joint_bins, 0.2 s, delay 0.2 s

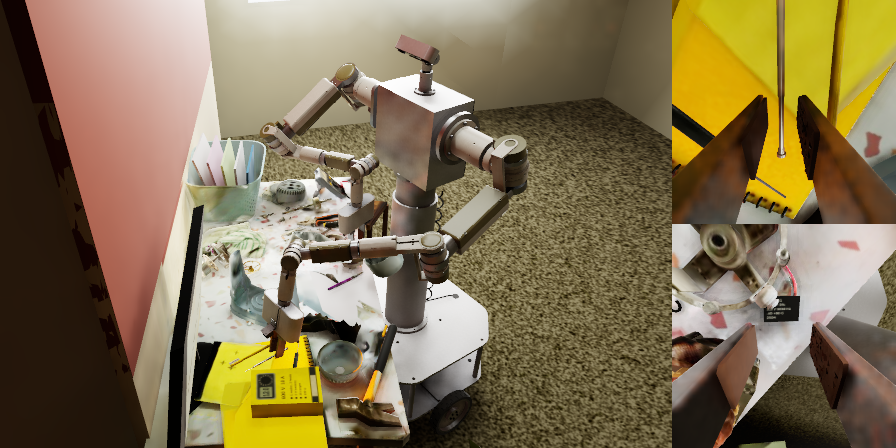R joints -38 84 -113 -121 -104 4, 199 -71 52, -8 -8 -99, -98 -18 9, 41. L joints 16 82 -49 -70 69 -49, 684 213 30, 21 1 -98, 7 -100 0, 22. Camera 1212 1299 1289, -46 -68 -56, -83 56 0

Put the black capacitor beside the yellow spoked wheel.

127 128 129 127 128 127 126 128 128 128 128 128 128 68
